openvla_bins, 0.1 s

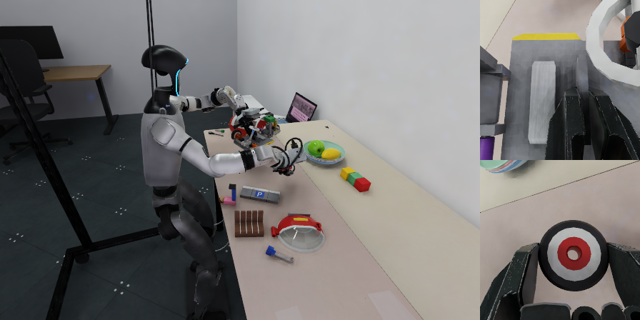R 188 27 924, 53 22 82, 21 90 -37, 48. L 60 -94 995, 46 89 -6, -79 37 -48, 6. Camera 587, 0 -85 -53

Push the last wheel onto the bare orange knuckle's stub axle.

126 126 127 142 125 128 12 128 128 128 128 128 128 0
